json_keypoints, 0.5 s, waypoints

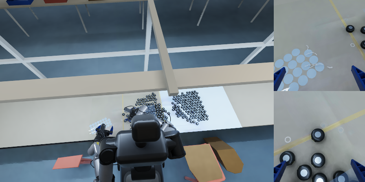R 369 98 54, 23 51 -83, 91 -42 0, 102. L 243 316 123, 79 -22 -58, -27 -96 0, 102. Camera -95 21 1420, 49 -3 -87, -8 -100 -1
{"right": {"points": [341.2, 35.9, 152.8, 313.9, 123.1, 53.9, 424.9, 72.0, 53.6]}, "left": {"points": [149.1, 341.8, 192.8, 227.0, 256.9, 123.1, 259.8, 374.6, 123.4]}}

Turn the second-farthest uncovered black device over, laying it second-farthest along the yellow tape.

{"right": {"points": [342.1, 38.2, 138.6, 340.0, 113.6, 39.5, 400.6, 85.9, 39.5]}, "left": {"points": [154.0, 327.8, 196.0, 238.4, 266.2, 128.0, 254.0, 331.4, 121.6]}}
